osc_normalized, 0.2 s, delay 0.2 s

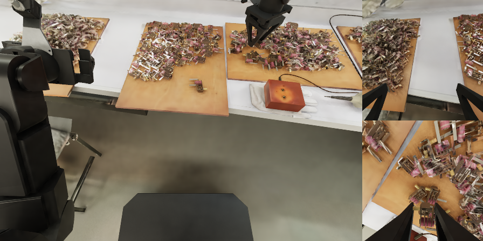R 667 -199 66, 0 0 -100, 54 -84 0, 29. L 530 287 108, 84 8 -54, 0 -99 -13, 99. Base. Camera 219 23 366, 50 0 -87, 0 -100 0

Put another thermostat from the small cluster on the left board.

[-0.070, 0.150, -0.007, -0.005, 0.000, -0.014, 0.54, 0.000, 0.000, 0.000, 0.000, 0.000, 0.000, -0.99, 0.000, 0.000, 0.000]
